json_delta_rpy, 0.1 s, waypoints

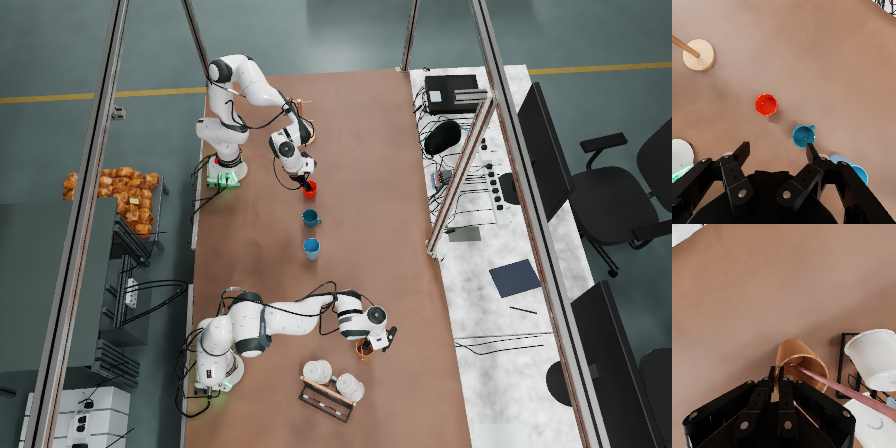R 620 -472 161, -1 1 -100, -47 -88 0, 9. L 368 262 245, 14 11 -98, 62 -78 0, 89. Camera 449 -1000 2271, 3 46 -89, 100 -6 0

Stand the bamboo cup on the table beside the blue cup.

{"right": {"position": {"x": -21.2, "y": 35.5, "z": 7.5}, "rotation": {"roll": -1.0, "pitch": 1.3, "yaw": -7.2}, "grip": 0.00}, "left": {"position": {"x": 0.8, "y": 1.0, "z": 0.8}, "rotation": {"roll": 0.1, "pitch": 0.0, "yaw": -0.1}, "grip": 1.00}}
